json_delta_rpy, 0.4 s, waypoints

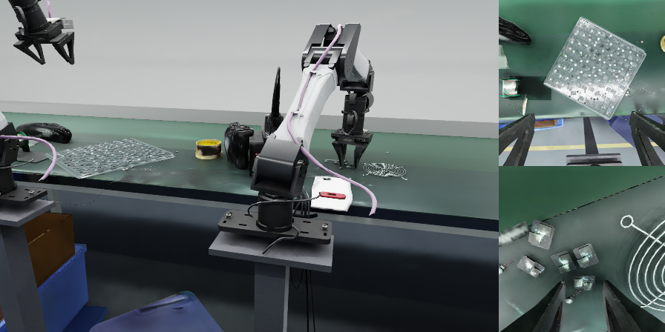R 451 -443 16, 0 1 -100, -31 -95 -1, 35. L 275 349 300, 46 -2 -89, -1 -100 2, 90. Camera -577 -409 337, 92 23 -32, 25 -97 0

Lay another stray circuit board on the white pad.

{"right": {"position": {"x": -2.3, "y": 0.6, "z": -9.4}, "rotation": {"roll": 0.4, "pitch": 1.3, "yaw": 0.0}, "grip": 0.33}}
